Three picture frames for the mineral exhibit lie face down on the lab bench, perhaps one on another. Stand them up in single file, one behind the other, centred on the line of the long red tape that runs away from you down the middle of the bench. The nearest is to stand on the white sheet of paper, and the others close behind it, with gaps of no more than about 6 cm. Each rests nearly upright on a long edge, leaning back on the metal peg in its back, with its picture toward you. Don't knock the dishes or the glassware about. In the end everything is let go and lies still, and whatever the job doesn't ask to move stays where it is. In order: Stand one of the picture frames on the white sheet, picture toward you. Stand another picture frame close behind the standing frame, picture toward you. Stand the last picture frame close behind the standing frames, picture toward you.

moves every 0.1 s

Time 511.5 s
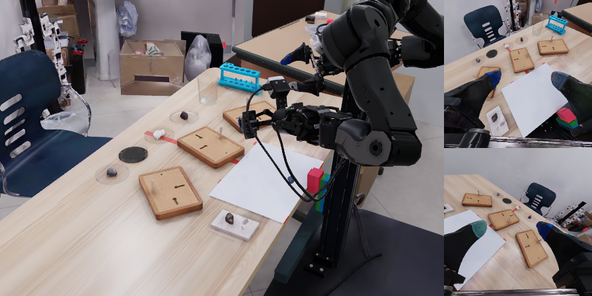C534 R546641553403522494488473595095e642612534 L525646501455542579589508546095e574609414

R492507499499503497462
R483514497497505494462
R474516495494508493476
R470519495494511492494
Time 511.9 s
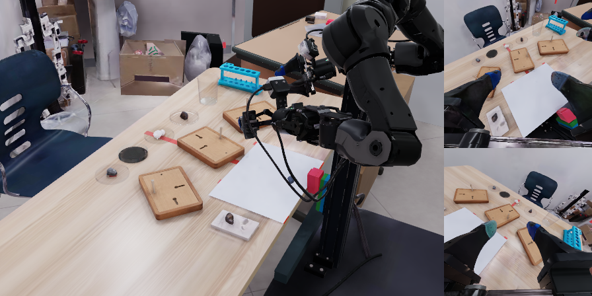C534 R539648553405532503495478597057e637617532 L525646501455542579589508546095e574609414

R477513495495507495500
R477513495494507494500
R474519496493511490500
R470518492492513490500
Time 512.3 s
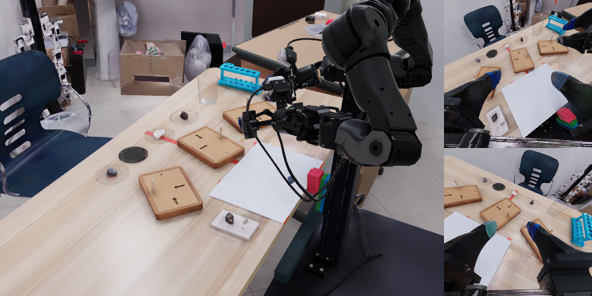C534 R530656552412545513508486599056e627625527 L525646501455542579589508546095e574609414

R471517493493513490500
R472516494492512491500
R473516494492512491500
R474517495493513490500e464508501
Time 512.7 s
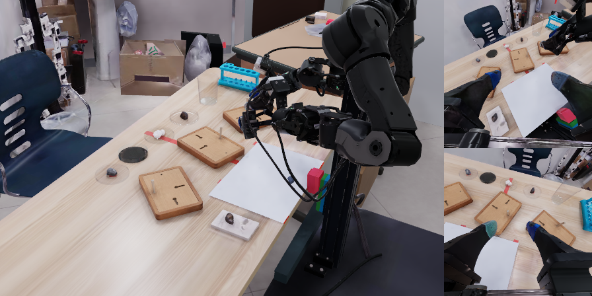C534 R520663551423559525526494596056e612631522 L525646501455542579589508546095e574609414

R475516494493512491500e465506507
R484509495496506495500
R487508495496505495500
R488511497495507494500
